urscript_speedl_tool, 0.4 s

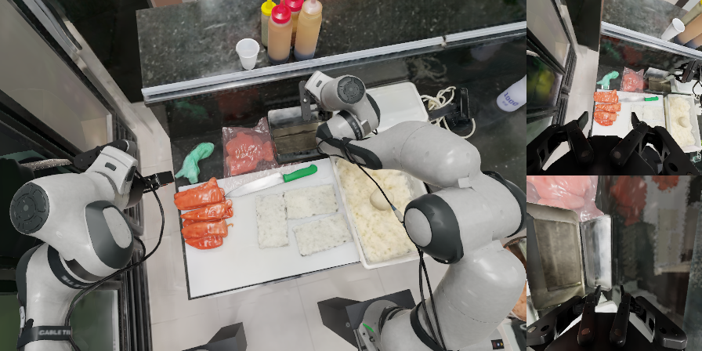R 196 985 615, -7 89 46, -14 -46 88, 43. L -269 742 230, 15 91 39, 94 -25 23, 89. Camera 1144, 0 95 32, 100 0 0

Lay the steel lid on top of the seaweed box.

speedl(in_tool([-0.002, 0.000, 0.000, 0.00, 0.01, 0.00]), a=5) # right
rq_move(132) # right
speedl(in_tool([0.000, 0.000, 0.000, 0.00, 0.00, 0.00]), a=5) # left
rq_move(1) # left
